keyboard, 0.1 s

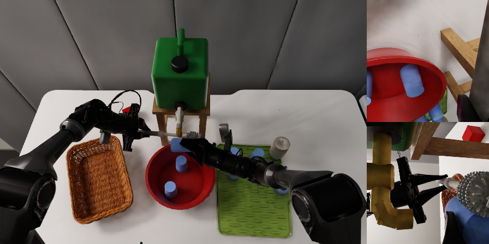R -6 705 364, -85 20 48, 21 98 -4, 38. L -137 727 424, 47 85 22, 14 -32 94, 14. Camera 896, -2 84 54, 100 2 0

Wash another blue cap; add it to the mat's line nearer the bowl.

R> x38 L> a4 f1 w1 x14
